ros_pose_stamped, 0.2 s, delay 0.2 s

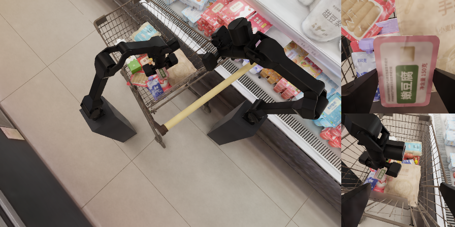R 215 -125 481, 46 60 -65, 79 -61 -1, 85. L 257 77 184, 0 1 -100, 47 -88 -1, 56. Camera -225 16 1149, 24 0 -97, 3 -100 1
right_pose: {position: {x: 0.2146, y: -0.1247, z: 0.4807}, orientation: {x: -0.817, y: -0.399, z: -0.372, w: 0.185}}
right_gripper: {position: 0.0851}
left_pose: {position: {x: 0.2575, y: 0.0770, z: 0.1837}, orientation: {x: -0.970, y: -0.244, z: -0.002, w: 0.006}}
left_gripper: {position: 0.0563}

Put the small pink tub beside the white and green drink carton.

right_gripper: {position: 0.0859}
left_pose: {position: {x: 0.2941, y: 0.1094, z: 0.1697}, orientation: {x: -0.989, y: -0.146, z: -0.002, w: 0.006}}
left_gripper: {position: 0.0499}
